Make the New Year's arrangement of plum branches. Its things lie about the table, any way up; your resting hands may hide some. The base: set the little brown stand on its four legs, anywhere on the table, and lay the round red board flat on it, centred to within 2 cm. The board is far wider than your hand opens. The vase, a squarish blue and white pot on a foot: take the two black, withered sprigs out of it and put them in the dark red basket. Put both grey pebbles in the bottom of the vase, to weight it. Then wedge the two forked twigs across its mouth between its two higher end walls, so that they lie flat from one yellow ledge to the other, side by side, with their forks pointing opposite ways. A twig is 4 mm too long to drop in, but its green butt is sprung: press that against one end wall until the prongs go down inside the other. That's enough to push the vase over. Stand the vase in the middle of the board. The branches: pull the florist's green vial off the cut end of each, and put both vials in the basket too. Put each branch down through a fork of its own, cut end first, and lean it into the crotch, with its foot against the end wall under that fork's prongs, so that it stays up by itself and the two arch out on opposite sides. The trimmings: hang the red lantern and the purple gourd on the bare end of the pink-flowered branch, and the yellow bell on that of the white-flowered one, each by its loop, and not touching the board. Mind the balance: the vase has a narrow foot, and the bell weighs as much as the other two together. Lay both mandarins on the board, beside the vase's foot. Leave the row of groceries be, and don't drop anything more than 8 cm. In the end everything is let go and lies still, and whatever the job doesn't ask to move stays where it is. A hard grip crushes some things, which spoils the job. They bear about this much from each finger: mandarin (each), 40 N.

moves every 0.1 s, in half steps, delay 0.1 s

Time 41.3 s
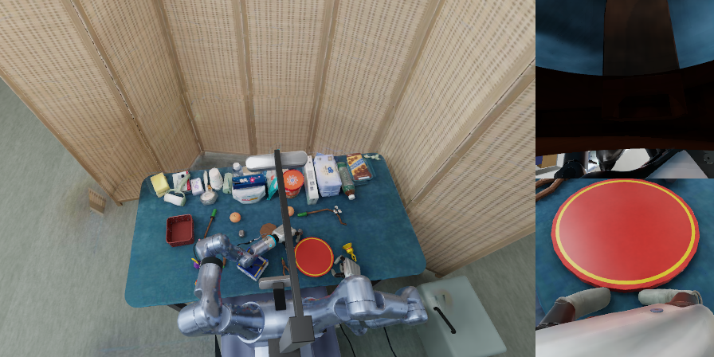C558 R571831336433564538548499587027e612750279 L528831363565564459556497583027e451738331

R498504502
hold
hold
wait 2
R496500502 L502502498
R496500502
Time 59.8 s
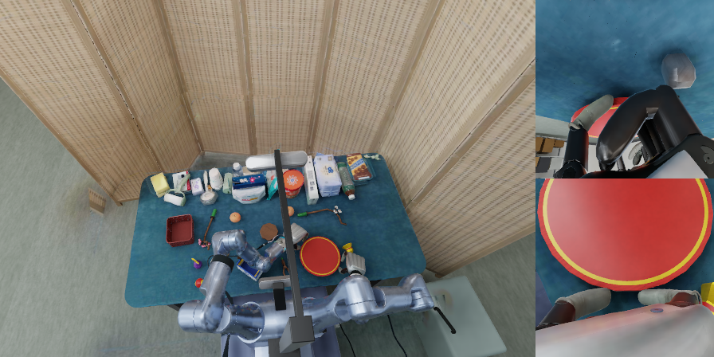C558 R579827338450584522539499592026e616743287 L535827363547583470559495581026e465730332

R473490509505496507500 L516496481496504496500
R473490509505496507500 L518498482498504496500
R473490509503496506500 L518498482498506498500
R473490509503494506500 L518498482496506498500
R473490509505496507500 L516498481496504498500
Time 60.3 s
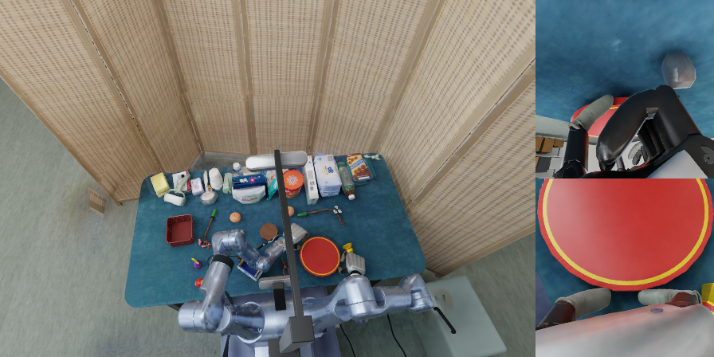C558 R578827338450584522539499592026e616743287 L535827362547583470559496581026e465730332

R473490509505496509500 L516496483
R473490509505496509500 L518496484498504496500
R475490510503494506500 L518496482498506496500
R475490510503494506500 L518498482498506498500
R473490509503494506500 L516498481
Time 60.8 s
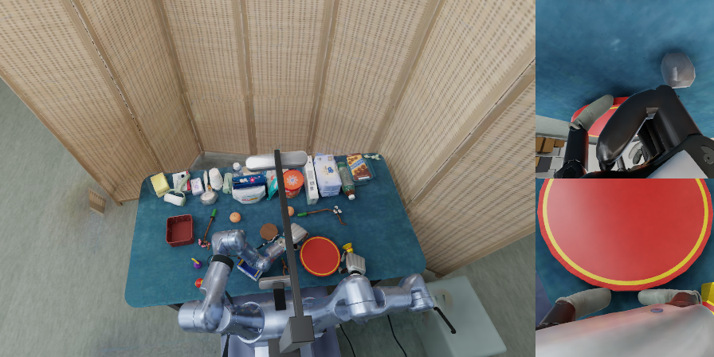C558 R579827338450583522539499592026e616743287 L535827362547583470559495581026e465730332

R473490509503496506500 L516498481
R471492509503496506500 L516498481
R473492509505496507500 L516498483
R473490509505496507500 L516498481496504496500
R473490509505496507500 L516498481496504496500
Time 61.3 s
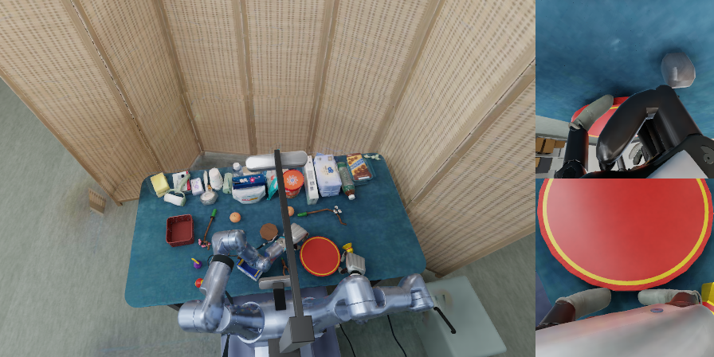C558 R579828338450584522539499592026e616743287 L535827362547583470559495581026e465730332

R473490509503496506500 L516498483
R473488509503494506500 L516498483
R473488509505496509500 L516498483
R473490509505496509500 L516498483
R473490509503494506500 L516498483
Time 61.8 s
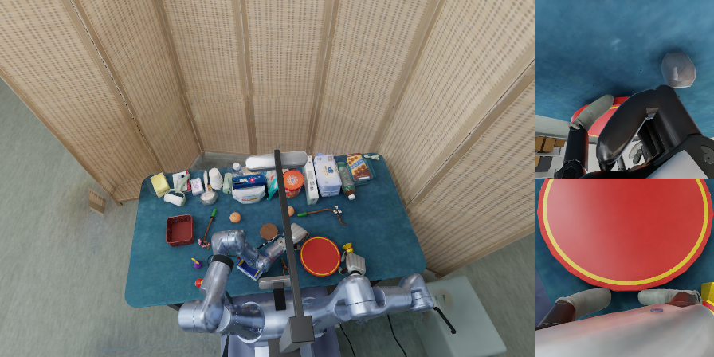C558 R579827338450583523540499592026e616743287 L535827362548583470559495581026e465730332

R473490509503494506500 L516498481
R473492509503496506500 L516498481
R473492509503496506500 L516498483
R473492509503496506500 L516498483
R473490509505496507500 L516498483
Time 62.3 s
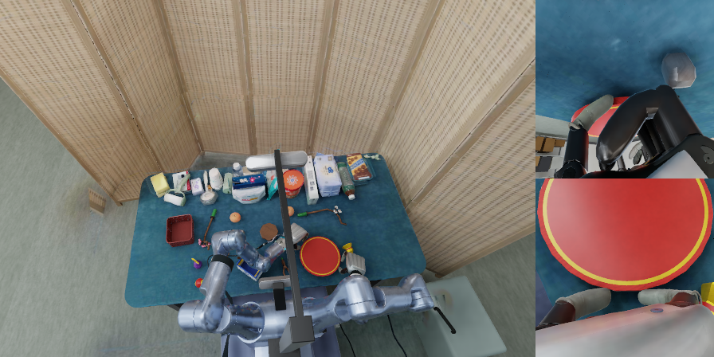C558 R579827338450584522539499592026e616743287 L535827362548583470559495581026e465730332

R473490509505496509500 L516498483
R473490509503496508500 L516498481
R473490509503494506500 L516498481
R473492509503494506500 L516498481
R473492509505494507500 L516498481
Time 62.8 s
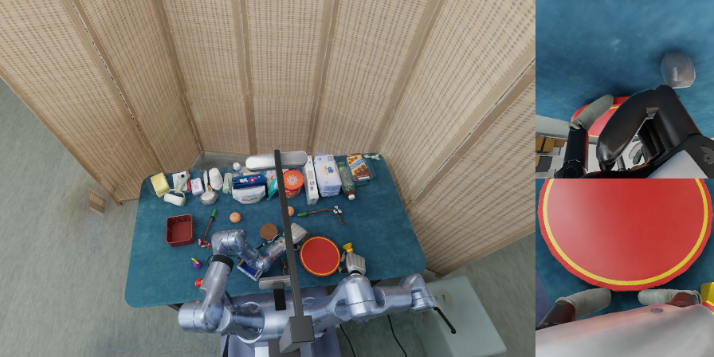C558 R579827338450583522540499592026e616743287 L535827363548583470559495581026e465730332

R473492509505496507500 L516498481
R473490509503496506500 L516498481
R473490509503496506500 L516498481
R473490509503496506500 L516498481
R473490509503496506500 L516498481
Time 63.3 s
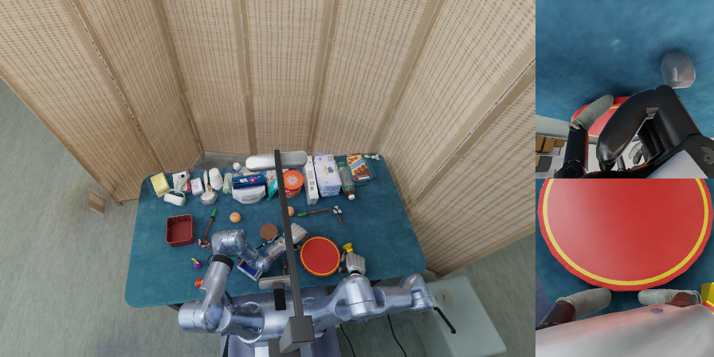C558 R579827338450584522539499592026e616743287 L535827363548583470559495581026e465730332

R473490509503496506500 L516498481
R473490509505496507500 L516498481
R473492509505496509500 L516498481
R473492509505494509500 L516498481
R473490509503494506500 L516498481
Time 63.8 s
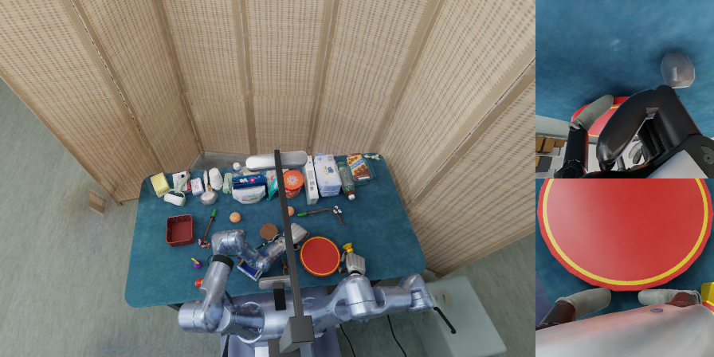C558 R579827338449583523540499592026e616743287 L535827363548583470559495581026e465730332

R473490509503494506500 L516498481
R473490509503496506500 L516498481
R473490509503496506500 L516498481
R473490509503496506500 L516498481
R473490509503496506500 L516498481
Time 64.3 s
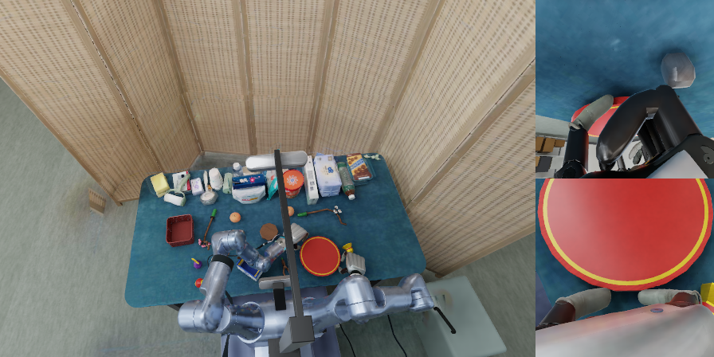C558 R579827338450584522539499592026e616742287 L535827363548583470559495581026e465730332

R473490509505496507500 L516498481
R471482509505494507500 L514490483496506498500
R469474511503492506500 L512482483496506498500
R467456513503492506500 L509462487498506498500
R462442514505494509500 L507446489498508498500
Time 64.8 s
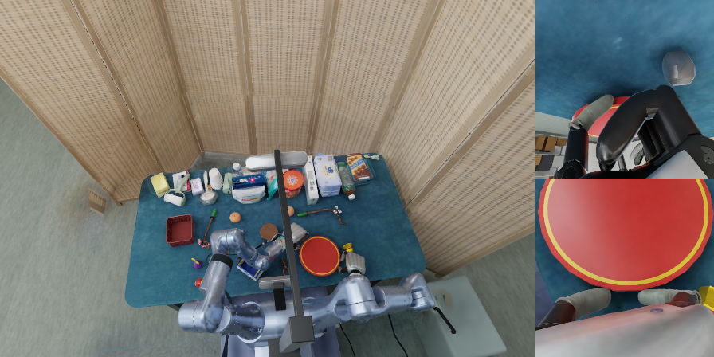C558 R577824338450584521538499593026e617741289 L534824362547583469560496580026e463727333

R455446524505490509500 L497448494498504496500
R447456529505486507500 L486460495
R436472536503484506500 L472478495498498496500
R429482543503482508500 L462490496498496496500
R423486545505480509500 L458496498498492498500
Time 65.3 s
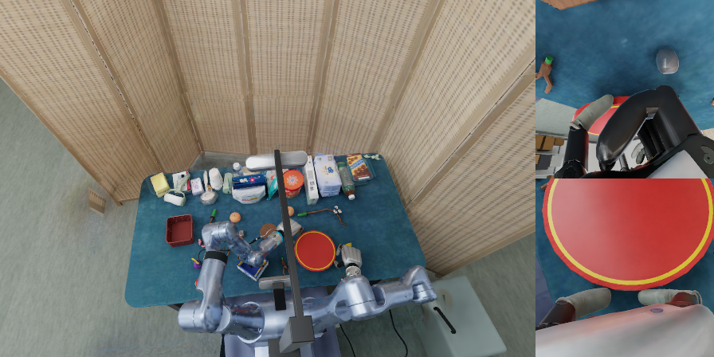C558 R570817344448584517530499595026e616738295 L525817366549583472556495582026e457720335

R421488542503480506500 L458496498498490498500
R419490542503480508500 L458496498496490498500
R419490542503480508500 L460496500496490498500
R419490542503480506500 L462496500498490496500
R418490540503480508500 L462496500498490496500e462506498
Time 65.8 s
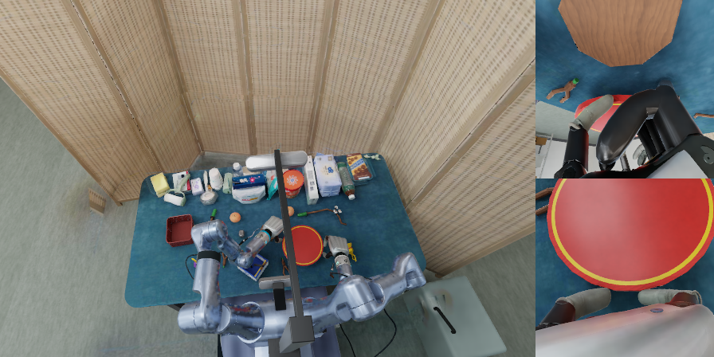C558 R557817354446584510517499599026e612739306 L510817369551583478545496589026e449719335

R418490540501480508500 L462496500498492496500
R420490538501480506500 L466492503499490494500
R418490538501480508500 L468492503500490496500
R416492536501478508500 L468494503500490496500
R416490534501478508500 L466494503498492496500
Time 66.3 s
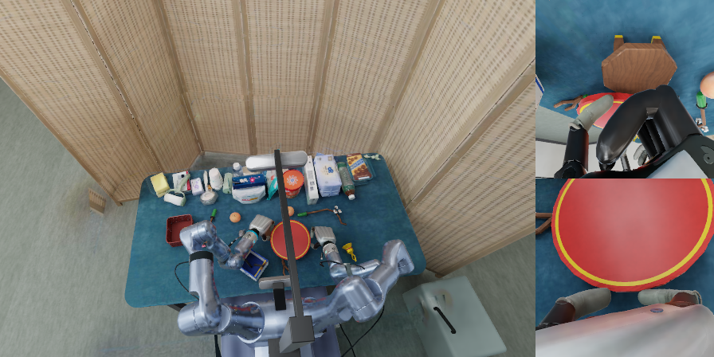C558 R544817365445583503504499600026e605738317 L495817373554583486532495594026e440719334

R414490532501480508500 L465494505498492496500
R414490532501480506500 L467494507500492496500
R415490530499480506500 L469494507500492496500
R419490526499482506500 L475492508500494496500
R426492521499484506500 L483492506501496494500
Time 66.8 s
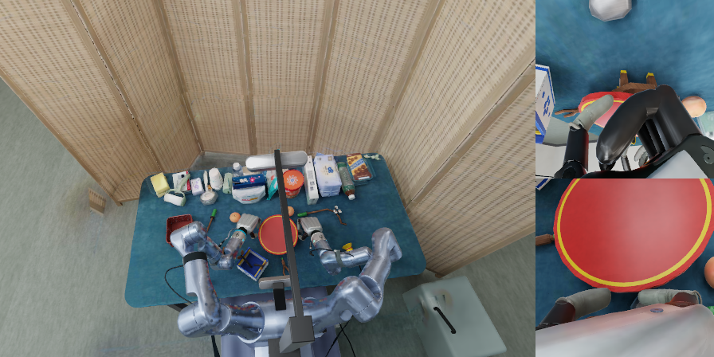C558 R530816374445583497492499600026e598736326 L480817376555583492521496598026e433719333

R433494511499486508500 L492494503501498494500
R439496506499486508500 L498496502
R445498503499486506500 L504498502500502496500
R450498499499488506500 L508498503
R452500495497490506500 L512498501500502496500
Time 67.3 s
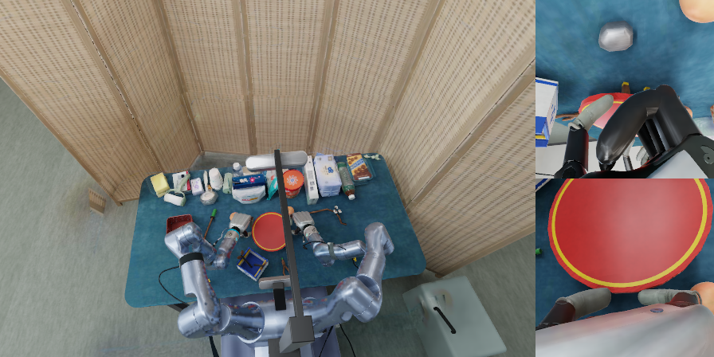C558 R523817380445583495487498599026e593735330 L474818378556583494516496599026e430719332

R457498492497490506500 L516496500
R463500488499490508500 L520500498501504494500
R465506486499492508500 L522504498501504494500
R467510487497492506500 L525508494500504496500
R469506487497492506500 L527508493500506496500
